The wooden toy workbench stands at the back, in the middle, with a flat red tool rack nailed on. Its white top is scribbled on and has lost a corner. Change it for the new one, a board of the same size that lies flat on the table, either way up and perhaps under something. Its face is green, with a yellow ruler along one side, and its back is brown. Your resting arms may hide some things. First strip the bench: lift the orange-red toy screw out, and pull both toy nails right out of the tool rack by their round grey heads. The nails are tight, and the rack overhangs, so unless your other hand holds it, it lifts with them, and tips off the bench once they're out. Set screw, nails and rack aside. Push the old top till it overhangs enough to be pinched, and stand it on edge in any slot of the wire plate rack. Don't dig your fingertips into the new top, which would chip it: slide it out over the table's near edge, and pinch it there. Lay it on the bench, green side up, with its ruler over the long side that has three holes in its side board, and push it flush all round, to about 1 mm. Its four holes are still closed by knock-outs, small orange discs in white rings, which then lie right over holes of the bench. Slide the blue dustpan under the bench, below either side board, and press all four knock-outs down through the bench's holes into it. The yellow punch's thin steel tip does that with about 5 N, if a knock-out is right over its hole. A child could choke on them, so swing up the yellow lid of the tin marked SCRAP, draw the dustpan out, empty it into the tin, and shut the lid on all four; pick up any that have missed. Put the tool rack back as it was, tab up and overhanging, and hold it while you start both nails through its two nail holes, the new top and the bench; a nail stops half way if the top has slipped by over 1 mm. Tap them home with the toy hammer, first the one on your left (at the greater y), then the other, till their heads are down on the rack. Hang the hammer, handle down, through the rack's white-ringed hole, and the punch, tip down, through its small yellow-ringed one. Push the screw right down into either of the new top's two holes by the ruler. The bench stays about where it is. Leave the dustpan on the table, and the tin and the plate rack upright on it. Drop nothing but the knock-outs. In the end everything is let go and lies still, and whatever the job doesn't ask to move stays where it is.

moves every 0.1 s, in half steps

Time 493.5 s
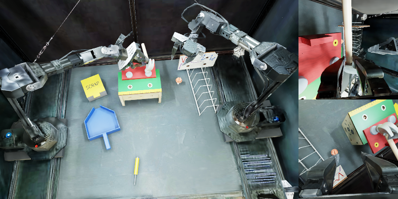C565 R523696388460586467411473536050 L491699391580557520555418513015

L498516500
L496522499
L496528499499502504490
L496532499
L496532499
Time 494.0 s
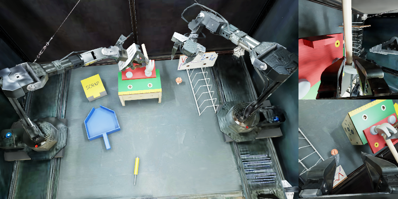C565 R523696388460586467411473536050 L491701391580557520555418512015

L496530499
L496532499
L496532499
L494530499
L494530499499500506490
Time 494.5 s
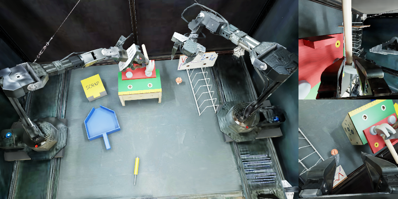C565 R523696388460586467411473536050 L491702391581556520554417512015

L494530499499500506490
L494530499499500506490
L494528499499500506490
L494530499499500506490
L495528497499502506490
L494528499499500506490
L493530497499502506490
L494528499499502506490
L494528499499500506490
L493530497499502506490
L494528499499500506490
L496492501498500502490
L498454500496498501490
L493442497485498494490
L491430493476496487490
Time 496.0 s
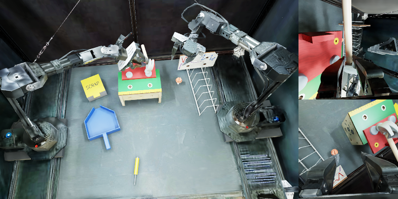C565 R523696388460586467411473536050 L490698390580557517554418519015

L483430494469494482490
L479430495467494482490
L477432495467494481490
L477436493467494481490
L473440496465494483490
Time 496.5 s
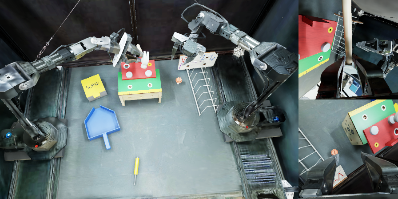C565 R523696388460586467411473536050 L486688389585552508544420541015

L471444494463494483490
L467448497463496483490
L467452497461496483490
L465460497460496486490
L465464497460496486490
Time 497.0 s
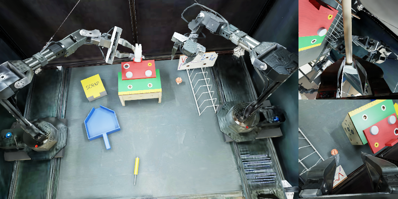C565 R523696388460586467411473536050 L479679389591542498533433567015

L465472497460496486490
L465476499460498486490
L466482501458498486490
L466486503456498486490
L467494507454498486490
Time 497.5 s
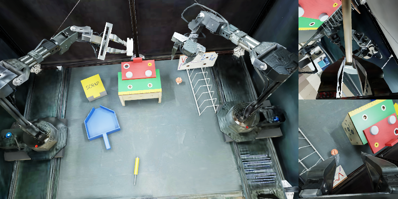C565 R523696388460586467411473536050 L471674391594531489525452584015

L471502508452500487490
L473508510450502487490
L475508510449502485490
L479504511451504485490
L482506513453506484490
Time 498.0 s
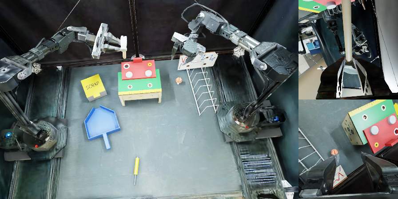C565 R523696388460586467411473536050 L465674393596517480523481595015

L490502512455508482490
L494498513457510480490
L499500510472508486490
L501506506485504492490
L501508504493500495490
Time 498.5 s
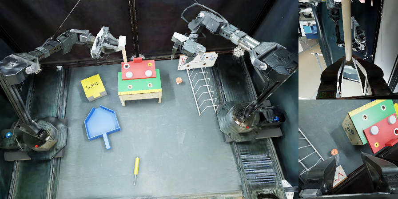C565 R523696388460586467411473536050 L464676395596505473527498596015

L500510502495500497490
L498514500
L498514500493500497490
L498510500493500497490
L500506500494500499490
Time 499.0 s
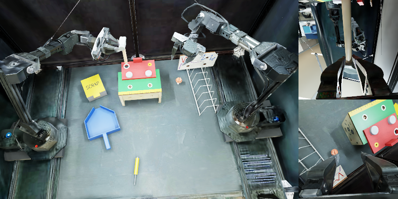C565 R523696388460586467411473536050 L465677395596504474526498596015

L500506498494502499490
L500506498494502499490
L500504498494500499490
hold
hold
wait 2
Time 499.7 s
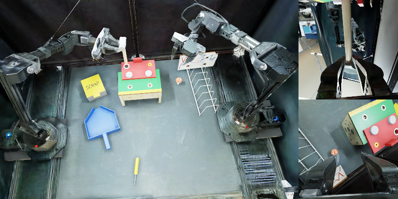C565 R523696388460586467411473536050 L465678395596504474526499596015

hold
hold
hold
hold
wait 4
L500508502
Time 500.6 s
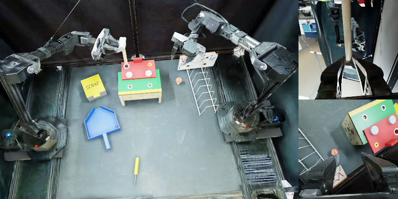C565 R523696388460586467411473536050 L464678395596503474526500596015

L501518504496502501490
L501522506494500501490
L501522506
L501518506496500503490
L501518506
